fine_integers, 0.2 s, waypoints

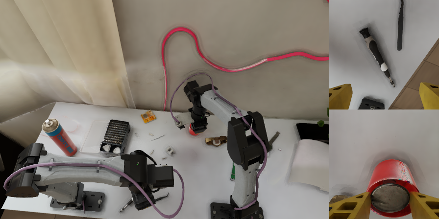R 346 -143 56, -3 -2 -100, 94 33 -3, 39. L 37 53 122, -1 0 -100, -91 -43 1, 70. Camera -95 -19 878, 53 2 -85, 8 -100 2
34636,-14292,5587,-18113,-25561,545,3880,3723,5335,12236,26473,-16815,-71,7006

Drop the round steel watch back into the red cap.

35086,-14553,6616,-18202,-25686,35,3354,3738,5263,12208,26561,-16691,-23,6999
